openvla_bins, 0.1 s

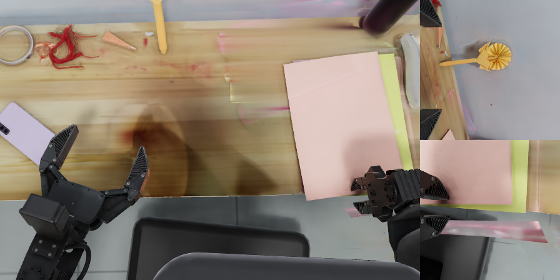R 302 118 816, 0 18 98, 14 98 -18, 23. L -152 -17 648, 29 -85 43, 95 30 -5, 108. Camera 846, 0 -18 -98

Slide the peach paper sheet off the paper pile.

128 128 127 128 128 128 55 128 128 128 128 128 128 255
